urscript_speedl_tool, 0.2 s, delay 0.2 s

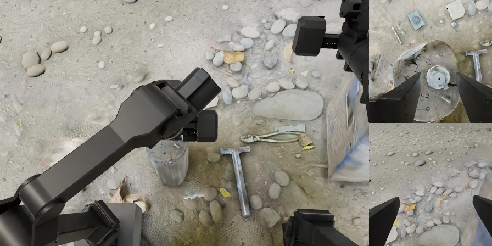R 279 497 390, 5 51 86, 100 -1 -6, 86. L -35 665 249, 1 95 30, 100 0 -2, 39. Camera 881, -1 93 36, 100 1 0

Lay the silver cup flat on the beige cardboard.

speedl(in_tool([0.000, 0.000, 0.000, 0.00, 0.00, 0.00]), a=5) # right
rq_move(0) # right
speedl(in_tool([-0.006, -0.001, 0.017, 0.00, 0.00, 0.00]), a=5) # left
rq_move(132) # left
